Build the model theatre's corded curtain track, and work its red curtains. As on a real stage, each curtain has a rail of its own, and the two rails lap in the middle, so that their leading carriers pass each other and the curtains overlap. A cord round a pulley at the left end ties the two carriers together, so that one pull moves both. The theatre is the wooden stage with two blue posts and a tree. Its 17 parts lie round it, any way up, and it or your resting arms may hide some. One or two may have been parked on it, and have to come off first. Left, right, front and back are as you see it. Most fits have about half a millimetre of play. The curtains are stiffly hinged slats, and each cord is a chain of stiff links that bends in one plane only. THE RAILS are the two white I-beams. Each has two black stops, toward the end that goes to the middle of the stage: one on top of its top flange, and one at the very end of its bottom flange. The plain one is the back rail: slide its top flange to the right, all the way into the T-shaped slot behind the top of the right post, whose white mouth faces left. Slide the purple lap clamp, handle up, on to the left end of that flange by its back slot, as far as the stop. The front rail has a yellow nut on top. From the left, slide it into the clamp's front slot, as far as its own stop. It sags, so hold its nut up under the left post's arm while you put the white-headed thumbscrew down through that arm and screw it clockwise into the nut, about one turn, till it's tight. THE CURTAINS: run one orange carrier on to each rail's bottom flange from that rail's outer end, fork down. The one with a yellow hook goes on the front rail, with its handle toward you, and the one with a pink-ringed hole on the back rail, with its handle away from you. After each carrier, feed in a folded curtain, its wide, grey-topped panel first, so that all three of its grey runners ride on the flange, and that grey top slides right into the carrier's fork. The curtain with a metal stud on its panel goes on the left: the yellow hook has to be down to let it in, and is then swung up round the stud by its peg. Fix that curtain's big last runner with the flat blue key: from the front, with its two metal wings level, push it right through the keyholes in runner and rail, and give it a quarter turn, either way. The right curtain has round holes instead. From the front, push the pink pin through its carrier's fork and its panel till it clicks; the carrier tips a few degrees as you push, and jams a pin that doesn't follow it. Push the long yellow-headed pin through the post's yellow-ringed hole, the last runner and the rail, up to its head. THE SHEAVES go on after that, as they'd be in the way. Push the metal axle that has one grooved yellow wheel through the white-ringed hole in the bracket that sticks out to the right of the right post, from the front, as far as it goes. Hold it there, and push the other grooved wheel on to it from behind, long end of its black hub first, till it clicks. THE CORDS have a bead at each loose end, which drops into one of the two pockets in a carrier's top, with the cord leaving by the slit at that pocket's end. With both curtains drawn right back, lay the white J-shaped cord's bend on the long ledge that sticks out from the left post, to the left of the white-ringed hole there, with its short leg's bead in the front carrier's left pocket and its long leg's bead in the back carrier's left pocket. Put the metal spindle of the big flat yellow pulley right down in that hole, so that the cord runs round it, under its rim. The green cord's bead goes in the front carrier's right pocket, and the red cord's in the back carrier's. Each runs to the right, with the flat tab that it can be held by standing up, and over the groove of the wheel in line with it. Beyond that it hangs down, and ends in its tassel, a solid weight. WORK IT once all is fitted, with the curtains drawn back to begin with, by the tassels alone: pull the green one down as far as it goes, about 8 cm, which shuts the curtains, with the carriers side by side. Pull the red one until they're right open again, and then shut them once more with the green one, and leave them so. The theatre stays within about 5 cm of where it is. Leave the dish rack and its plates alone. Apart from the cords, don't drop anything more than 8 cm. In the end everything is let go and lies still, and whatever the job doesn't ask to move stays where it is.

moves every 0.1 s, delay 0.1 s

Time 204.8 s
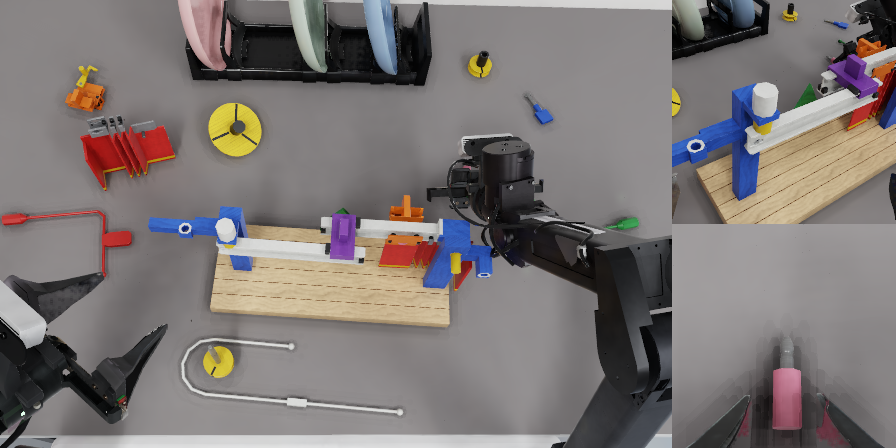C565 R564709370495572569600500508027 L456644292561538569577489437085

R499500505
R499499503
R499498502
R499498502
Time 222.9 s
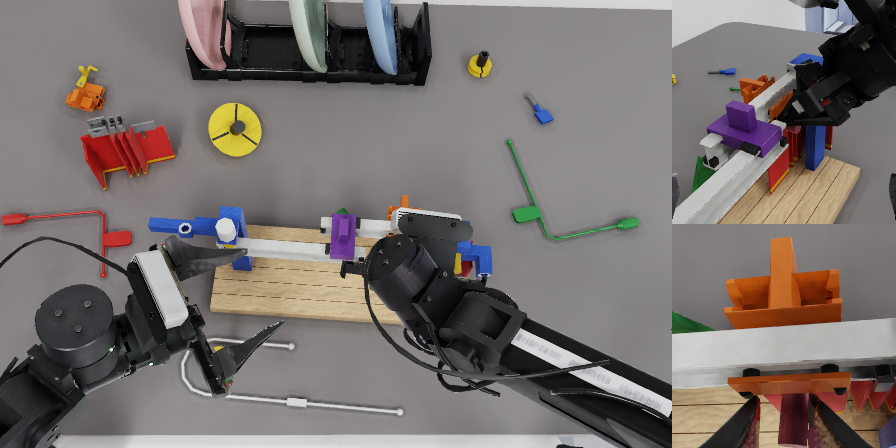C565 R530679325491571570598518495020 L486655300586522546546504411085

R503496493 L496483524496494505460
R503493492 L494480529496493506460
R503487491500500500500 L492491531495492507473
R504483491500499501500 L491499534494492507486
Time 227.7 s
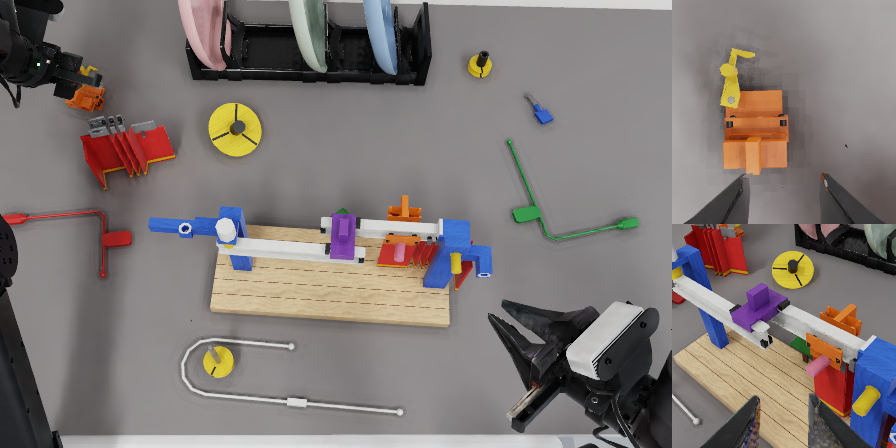C565 R548645295437540567576512564020 L410684391513589544596500472027

L495511499496499500500
L494511498497499500500
L493512497497499500500
L494512498497499500500
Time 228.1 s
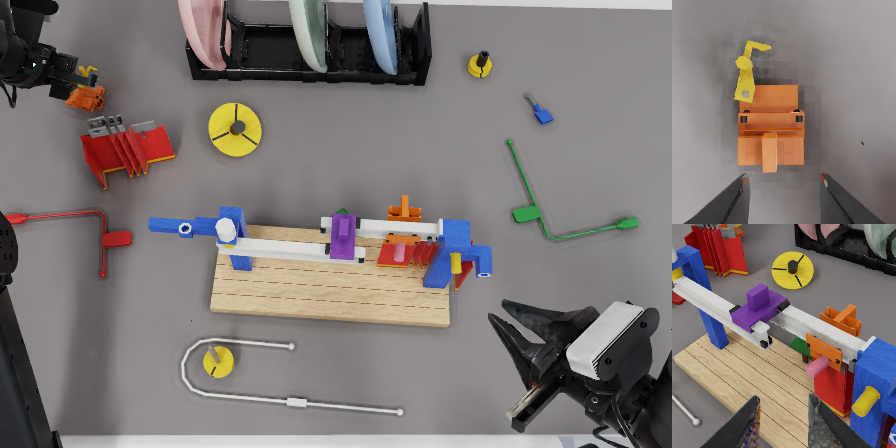C565 R548645295437540567576512564020 L408686391512590543596500473027

L496511499497500500500
L499509499
L500507498
L501507497
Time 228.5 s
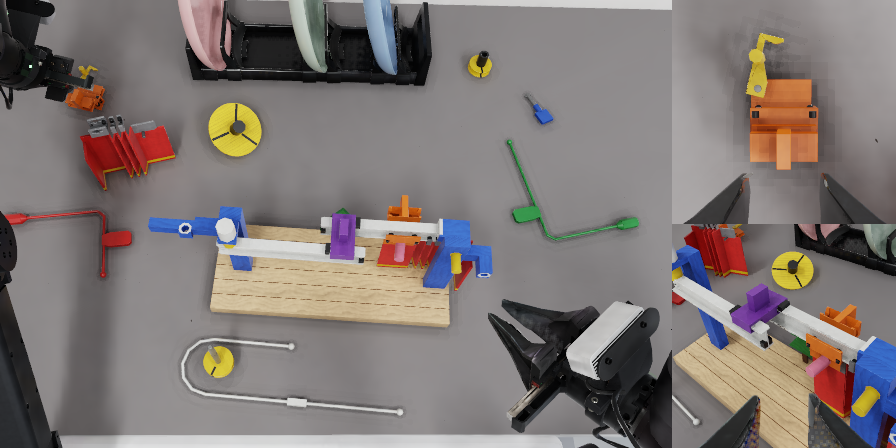C565 R548645295437540567576512564020 L406687391511590542597500474027

L501507497
L501507498
L501506498
L501504499
L500501500
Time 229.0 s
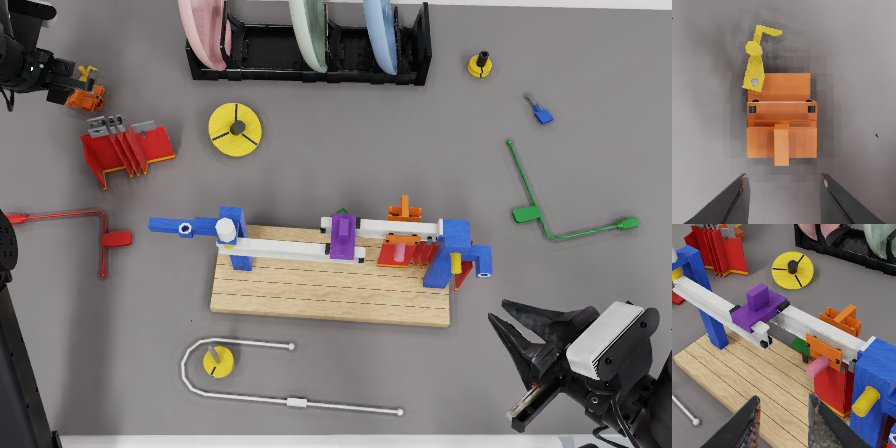C565 R548645295437540567576512564020 L406689391511591540596500474027

hold
hold
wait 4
L501508503
L501515506499500500500
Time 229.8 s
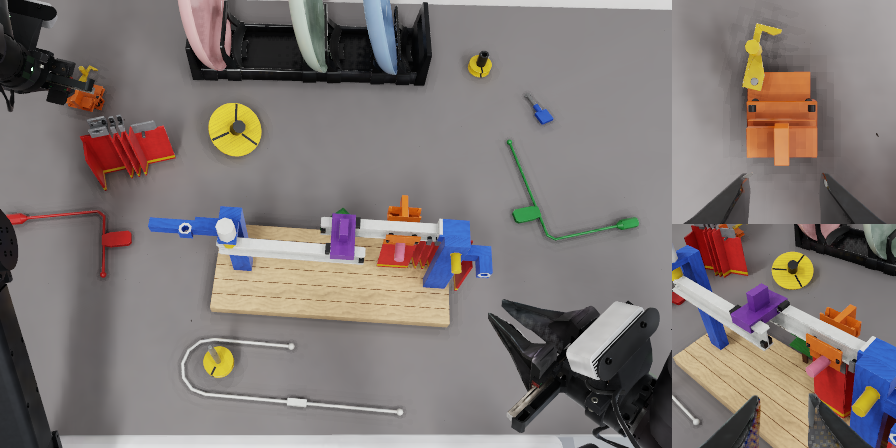C565 R548645295437540567576512564020 L406689391511591540596500474027

L501518508
L502512506
L502506506
L501505507
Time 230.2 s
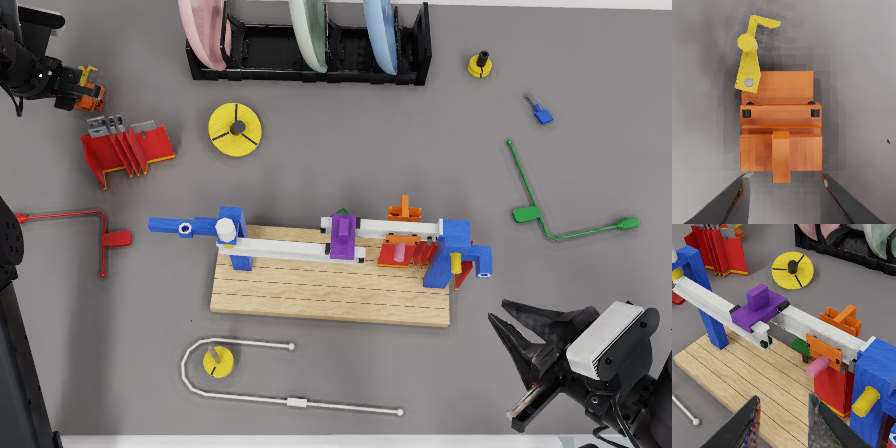C565 R548645295437540567576512564020 L407695392512592538596499473027

L501507506
L500506504
L500505504
L500505505
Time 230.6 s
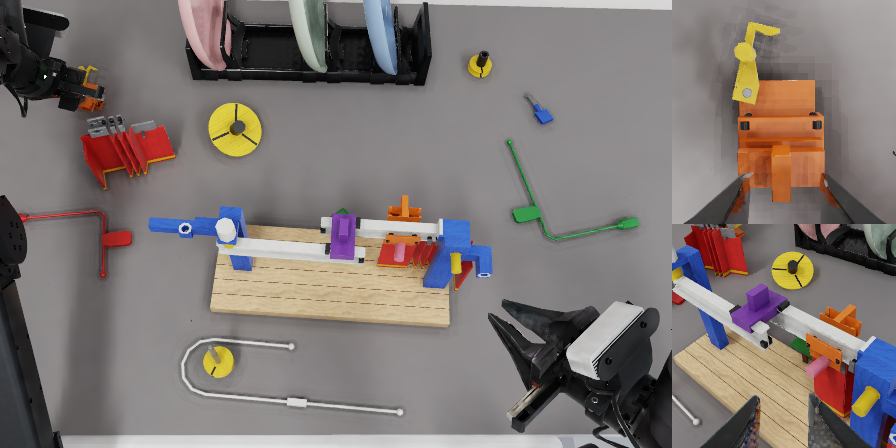C565 R548645295437540567576512564020 L407697394512591539596499473027

L501507505
L501506504
L500503503
L500501502
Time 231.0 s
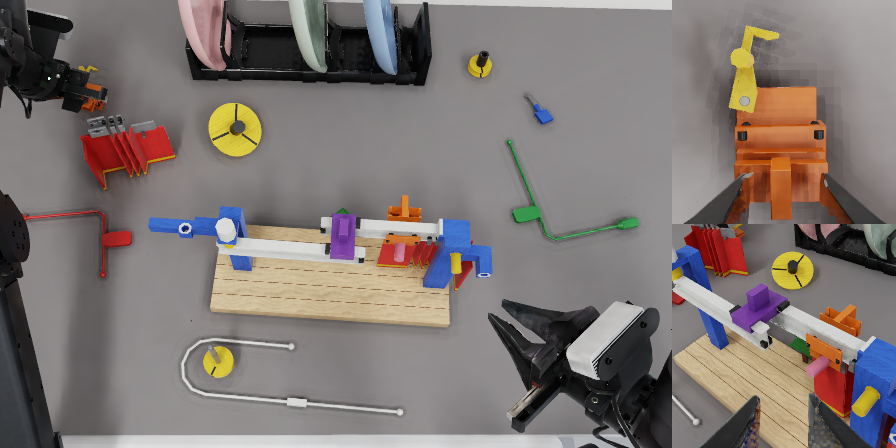C565 R548645295437540567576512564020 L407700395512591539596499472027

hold
hold
L499500501500499500473
L499500501500499500473
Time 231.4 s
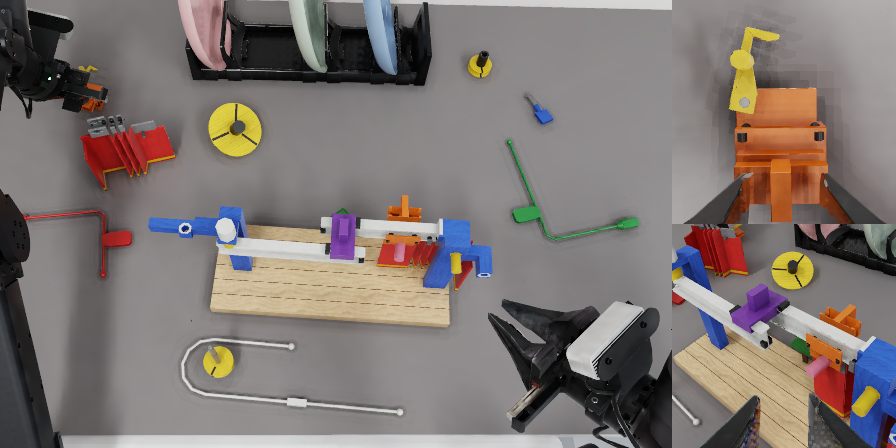C565 R548645295437540567576512564020 L407700395512591539596499472020

L500500500500499500487
L500500500500499500494
L500500500500500500494
L500500500500500500494
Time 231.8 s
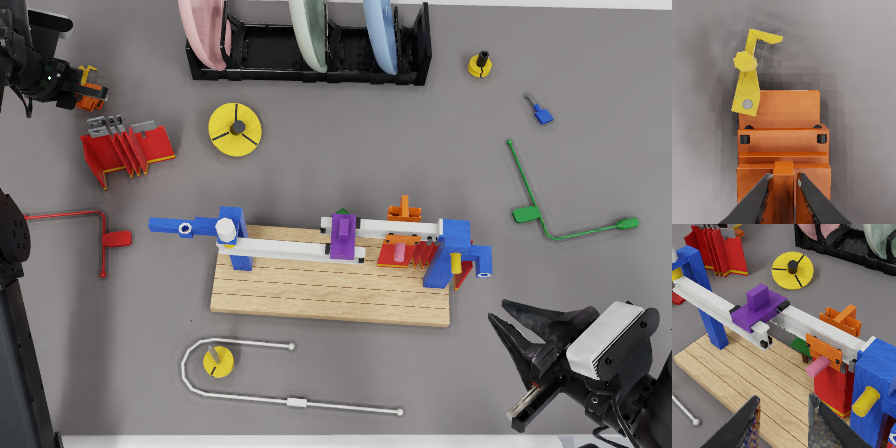C565 R548645295437540567576512564020 L407700396511591539596499473007

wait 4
L500489499
L501478499
L500470499
L501471498
